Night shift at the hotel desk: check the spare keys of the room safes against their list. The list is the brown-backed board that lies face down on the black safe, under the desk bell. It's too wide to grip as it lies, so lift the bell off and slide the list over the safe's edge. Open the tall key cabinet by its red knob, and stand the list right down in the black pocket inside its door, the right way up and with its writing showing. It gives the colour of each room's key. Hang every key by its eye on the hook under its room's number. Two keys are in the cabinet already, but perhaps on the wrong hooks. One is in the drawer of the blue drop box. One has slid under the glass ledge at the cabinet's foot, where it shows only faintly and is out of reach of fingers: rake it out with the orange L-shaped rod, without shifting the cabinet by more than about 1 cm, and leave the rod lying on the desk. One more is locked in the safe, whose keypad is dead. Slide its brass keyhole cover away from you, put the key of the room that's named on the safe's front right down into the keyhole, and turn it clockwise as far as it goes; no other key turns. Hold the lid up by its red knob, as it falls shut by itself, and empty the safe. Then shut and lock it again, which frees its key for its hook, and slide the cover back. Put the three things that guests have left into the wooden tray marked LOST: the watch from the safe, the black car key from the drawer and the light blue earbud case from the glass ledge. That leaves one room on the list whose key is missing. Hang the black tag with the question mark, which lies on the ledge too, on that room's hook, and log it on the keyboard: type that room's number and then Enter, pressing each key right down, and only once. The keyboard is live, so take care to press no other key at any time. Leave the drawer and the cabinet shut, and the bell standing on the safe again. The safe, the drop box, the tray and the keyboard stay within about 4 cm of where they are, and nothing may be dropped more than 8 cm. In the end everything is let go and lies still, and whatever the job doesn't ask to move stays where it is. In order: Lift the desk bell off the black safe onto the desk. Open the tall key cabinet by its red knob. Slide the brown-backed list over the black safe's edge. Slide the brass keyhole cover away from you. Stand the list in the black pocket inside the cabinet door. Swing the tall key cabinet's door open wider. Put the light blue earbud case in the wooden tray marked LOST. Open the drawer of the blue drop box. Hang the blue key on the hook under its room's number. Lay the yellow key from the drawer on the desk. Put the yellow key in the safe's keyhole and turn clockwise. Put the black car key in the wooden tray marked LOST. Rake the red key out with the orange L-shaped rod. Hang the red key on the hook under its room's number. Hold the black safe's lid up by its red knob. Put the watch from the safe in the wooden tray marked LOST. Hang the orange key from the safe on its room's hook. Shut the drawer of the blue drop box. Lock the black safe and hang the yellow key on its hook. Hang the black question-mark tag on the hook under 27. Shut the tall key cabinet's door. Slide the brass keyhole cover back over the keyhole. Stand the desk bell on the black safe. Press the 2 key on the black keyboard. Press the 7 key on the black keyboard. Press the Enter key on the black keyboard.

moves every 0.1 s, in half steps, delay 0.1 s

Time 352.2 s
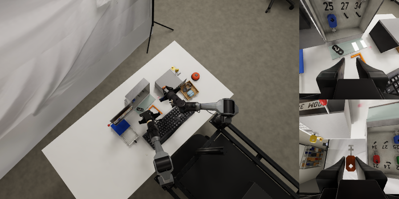C573 R518804360456554572417506445025 L488836323483572567590483540029

R431502475503490503490 L458528418477490493500
R447502478503492500490 L464524432481490494500
R445504477503492500490 L468524431481490494500
R438504473504490501490 L465526422478488494500
R429506471503490503490 L465528411474486493500
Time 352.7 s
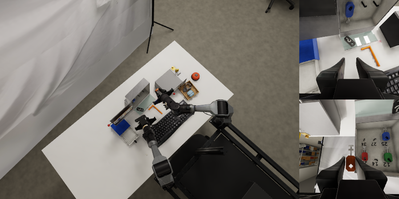C573 R505803355450551570420503440025 L481838310482580558587485547029

R447508478501492501490 L471524428480488492500
R445506477503492500490 L475522426480488492500
R438506473501490501490 L473522419478486494500
R428506469501488501490 L473524408476484494500
R446508476500492500490 L478522426480486495500
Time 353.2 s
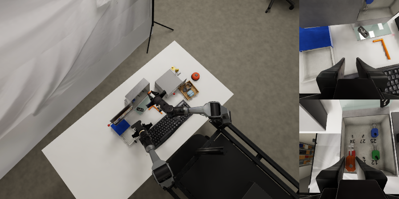C573 R491803350443548567424502435025 L475840296481587546582489556029

R454510482501494499490 L481522423480486495500
R457512488501494499490 L479520416478484494500
R453512490500494500490 L478522402477482493500
R466514493 L484520423480486495500
R479518505500496497490 L486526423478486494500
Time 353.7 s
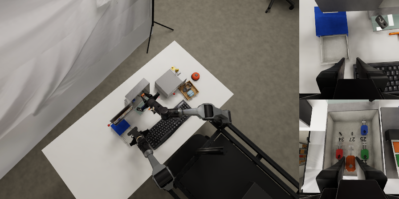C573 R481803346439546565428500431025 L470841281479592534576494564029

R485520516 L485530416478484494500
R488518519 L486530420480484495500
R491516522 L490544448486488495500
R494516519 L492556476490494496500
R496514513 L492560490494496497500
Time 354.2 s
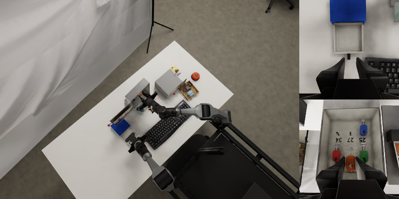C573 R478805348438546564429501430025 L467845270479595523571499571029

R499512510 L491556498
R499510507 L493540496
R499510507 L495528493
R500510506 L498520490
R500510506 L499518489
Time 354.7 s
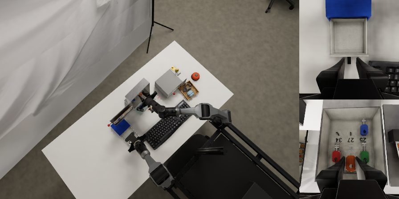C573 R477805349438546564429501430025 L466851271479595522571499571029

R500508506 L489518501499498501500
R500506503 L478518512502498504500
L463512529508498510500
L450504543513498512500
L442498552516498515500
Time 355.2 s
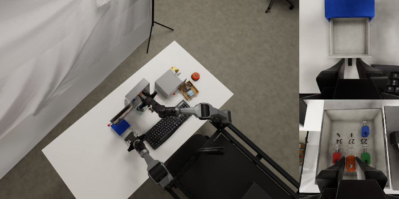C573 R477806350439547564429501430025 L463854274476594523570500571029

L440496554516500515500
L442496555516500515500
L442498555515500516500
L447498549512498514500
L454498542509498508500
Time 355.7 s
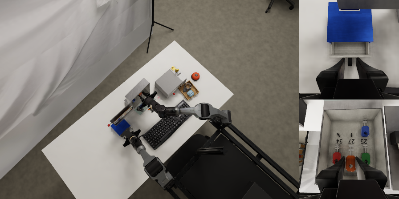C573 R477806350439547564429501430025 L452854284468589531570500571029

L463498534506500505500
L470498527
L476500521
L480500517
L482500514
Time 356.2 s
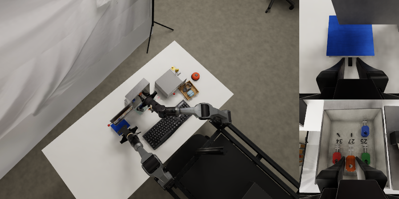C573 R477806350439547564429501430025 L448855288466588533570500571029

L485498511
L488496510
L489496509
L488496508
L488496508
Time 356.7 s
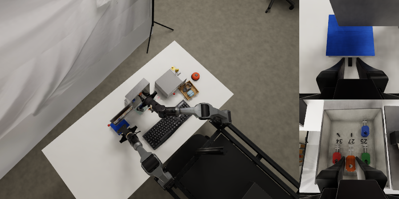C573 R477806350439547564429501430025 L447855289466588533570501571029

L499486499
L511476488
L520466478
L527468470
L530478467
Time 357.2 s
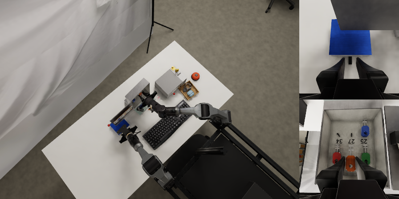C573 R477806350439547564429501430025 L447850289465587535570500571029

L528486469
L524492473496498496500
L523494475496498496500
L522496476496498496500
L522498476496500496500
